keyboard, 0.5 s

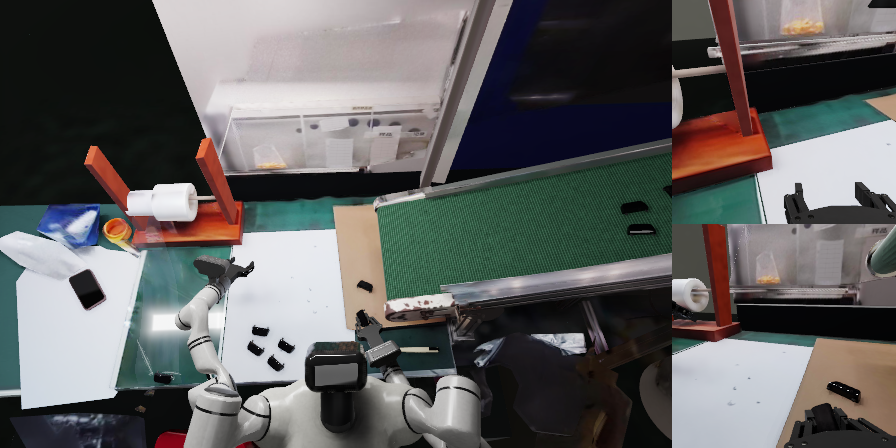R 86 1279 421, -37 30 88, 92 -3 39, 27. L -327 1209 596, 21 59 78, 97 0 -26, 62. Camera 1335, 0 85 53, 100 0 0

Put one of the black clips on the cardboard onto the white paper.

R> a55 f5 s29 k4 q10 l2 x27
